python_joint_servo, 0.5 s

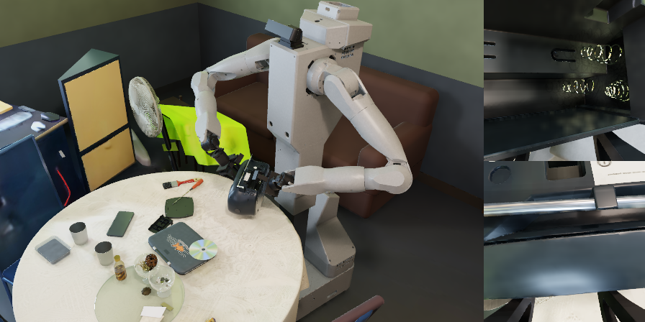R joints -50 -49 85 109 -12 -22 69, 337 -46 160, -45 38 -81, 82 54 -21, 53. L joints -9 55 -37 -123 53 47 22, 250 74 140, -9 -76 -64, -67 -43 60, 51. Camera 1220 1334 1364, -46 -69 -56, -83 55 0
right.servo_j([-0.878, -0.848, 1.477, 1.902, -0.202, -0.383, 1.202])
right.gripper.move(0.053)
left.servo_j([-0.158, 0.966, -0.649, -2.145, 0.919, 0.815, 0.388])
left.gripper.move(0.051)

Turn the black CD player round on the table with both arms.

right.servo_j([-0.752, -0.903, 1.378, 2.013, -0.379, -0.554, 0.951])
right.gripper.move(0.052)
left.servo_j([0.281, 0.953, -0.909, -1.968, 0.657, 0.772, 0.934])
left.gripper.move(0.052)
